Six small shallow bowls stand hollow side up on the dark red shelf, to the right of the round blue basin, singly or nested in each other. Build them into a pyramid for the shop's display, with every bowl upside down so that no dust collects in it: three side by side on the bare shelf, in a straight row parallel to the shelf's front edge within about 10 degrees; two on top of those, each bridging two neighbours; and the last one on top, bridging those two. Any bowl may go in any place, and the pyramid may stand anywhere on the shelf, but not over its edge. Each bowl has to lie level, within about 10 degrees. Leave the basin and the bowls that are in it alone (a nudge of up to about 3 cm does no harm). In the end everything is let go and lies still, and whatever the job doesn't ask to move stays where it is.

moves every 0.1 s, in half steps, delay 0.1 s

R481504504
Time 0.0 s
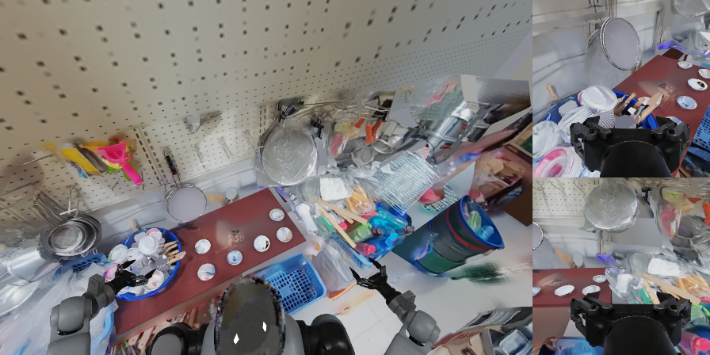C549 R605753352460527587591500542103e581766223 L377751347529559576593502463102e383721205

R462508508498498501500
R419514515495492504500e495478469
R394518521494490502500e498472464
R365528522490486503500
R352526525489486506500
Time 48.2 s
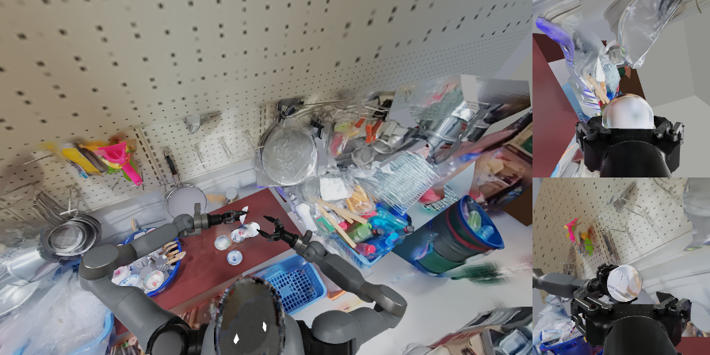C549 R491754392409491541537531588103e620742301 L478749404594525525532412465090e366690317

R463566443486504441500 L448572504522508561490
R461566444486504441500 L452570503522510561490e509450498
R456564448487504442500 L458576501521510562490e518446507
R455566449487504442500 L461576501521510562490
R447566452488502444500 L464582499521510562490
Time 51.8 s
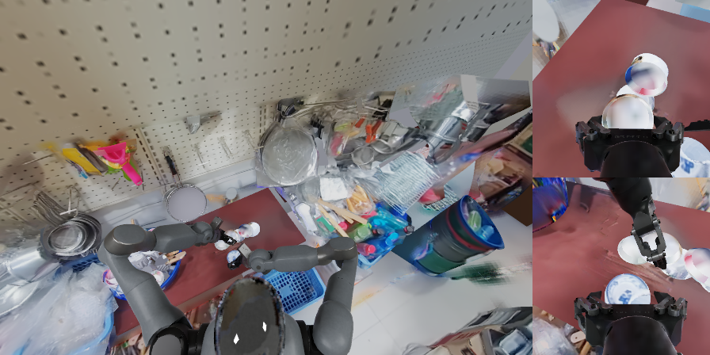C549 R460812379452579539562499578087e584727348 L456809407534586538578496437091e382680333

R502484499500500500479e495454516 L500494503500500500510
R504468499502498499487 L500492503
R510438500502498506487 L498480501
R518418501502498513487 L499468498
R534396512509496533490 L502440496498498494500
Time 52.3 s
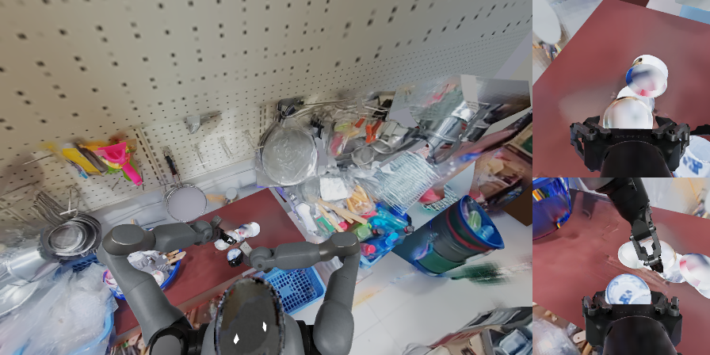C549 R462802379449577539562502579079e591720345 L456805408534586538578497437101e380679330

R545384517514494549490 L503418490495498486500
R564392523513496555490 L508396491490496466500
R562398524514496559490 L514388489484492447500
R569410529512496561490e590522386 L511392494481488440500
R572418534512496561490e565532403 L515396497479490438500
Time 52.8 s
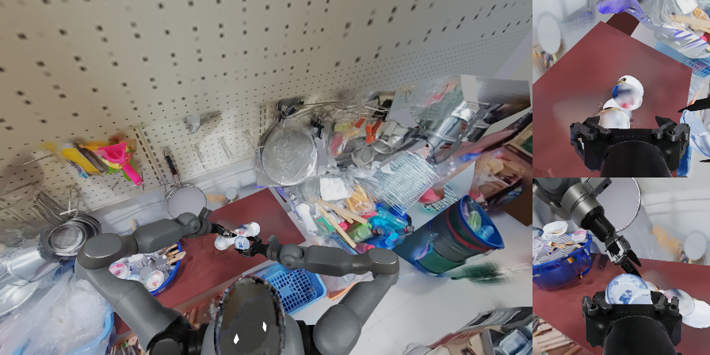C549 R474770385414530541548523585079e616718325 L460778403565571528571457444101e369678318

R573422545514498559490 L518404497479490438500
R570426545515498558490 L518410497478490439500
R570424548514498559490 L521414495478490439500
R570424551514498559490 L523414498478490439500
R560416555513498555490e474570499 L531418495478490439500
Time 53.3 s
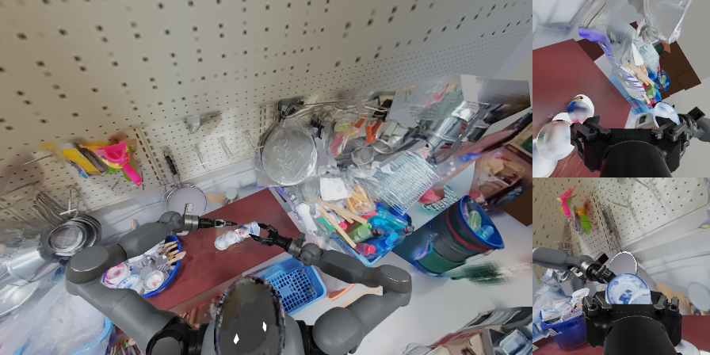C549 R490747395411474537528533590079e619728316 L467754401592531524538415463101e364685313

R550410558514496552490e462580506 L535418494478490439500
R527412557511498542490 L548418494478490439500e507520520
R502428553507500530490 L561418495479492441500e514520529
R484448532505500516490 L572438497484496455500
R479468518e479524508 L572452504488498464500
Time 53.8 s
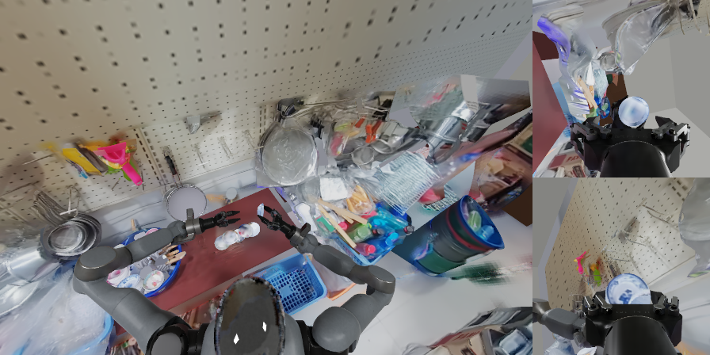C549 R493730405421448533517534593079e613738318 L479736401595491530497402479101e365691317

R489486508e489520496 L559468506493500480500
R498492504 L542486506e509516516
L519492506e500514503
L506494501
hold
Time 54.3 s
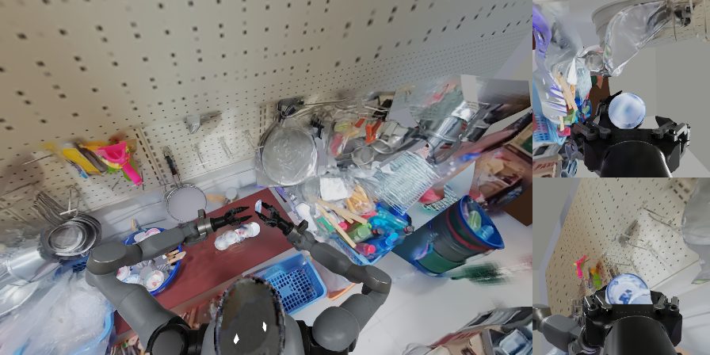C549 R492728407421448533517533593079e610741319 L488732402594484530489402482101e369694322

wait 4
L511498504
L522496509
L537494513
L545492517
L542494516e514516519
